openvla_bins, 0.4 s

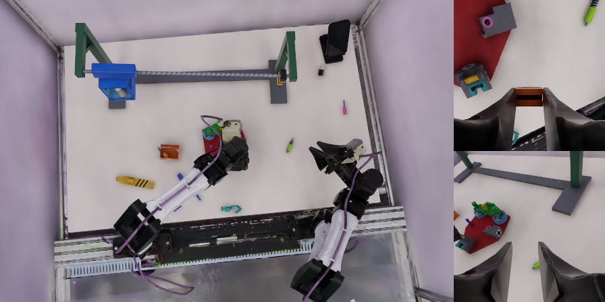R 282 -13 1213, -61 -77 19, 77 -52 38, 31. L 51 26 1293, 38 -27 88, 92 2 -39, 28. Camera 1391, 1 -19 -98

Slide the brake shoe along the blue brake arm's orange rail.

92 134 126 127 119 133 101 118 121 120 108 145 133 0
